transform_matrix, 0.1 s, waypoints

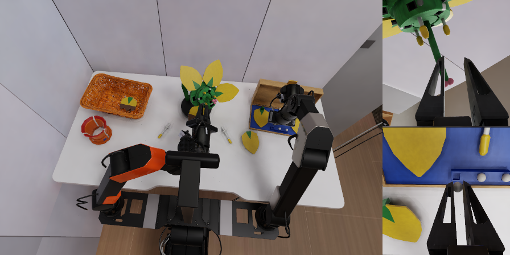R 379 -354 60, 24 -4 -97, -12 -99 1, 10. L 306 -24 259, 99 -2 13, -8 73 68, 20. Camera -106 -4 889, 46 2 -89, 8 -100 1
right matrix: 0.965 -0.118 0.236 0.379 -0.113 -0.993 -0.036 -0.354 0.238 0.008 -0.971 0.060; gripper: 0.010
left matrix: 0.107 -0.076 0.991 0.306 0.686 0.728 -0.018 -0.024 -0.720 0.682 0.130 0.259; gripper: 0.020

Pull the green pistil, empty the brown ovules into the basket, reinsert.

right matrix: 0.963 -0.119 0.240 0.380 -0.116 -0.993 -0.027 -0.354 0.241 -0.002 -0.970 0.060; gripper: 0.004
left matrix: 0.094 -0.076 0.993 0.302 0.316 0.948 0.043 -0.052 -0.944 0.310 0.113 0.267; gripper: 0.021
